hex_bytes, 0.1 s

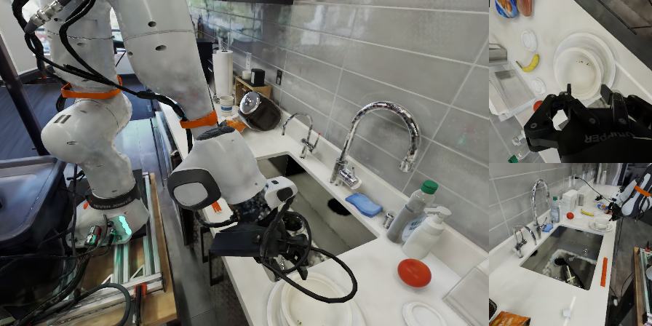R 122 484 291, 49 83 -27, -74 56 37, 61. Camera 787, 3 57 82, 100 -5 0

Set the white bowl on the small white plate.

7FB80580A800800800526
